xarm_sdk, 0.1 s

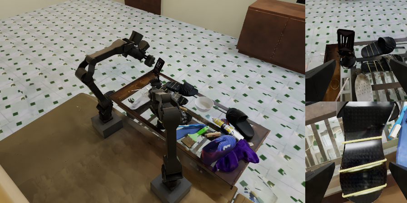R 226 -2 33, 28 -9 -95, -24 -97 2, 86. L 358 280 276, 76 -1 -65, -2 -100 0, 86. Camera -380 -559 955, 50 54 -68, 74 -68 0
right.set_servo_cartesian([226.0, -2.4, 32.9, 178.9, -17.2, -13.5])
right.set_gripper_position(850)
left.set_servo_cartesian([358.1, 280.1, 276.0, -179.6, -49.6, -1.2])
left.set_gripper_position(847)

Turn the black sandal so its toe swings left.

right.set_servo_cartesian([227.4, -0.6, 32.7, 179.0, -17.2, -13.6])
left.set_servo_cartesian([358.1, 280.1, 276.0, -179.6, -49.7, -1.3])
left.set_gripper_position(850)
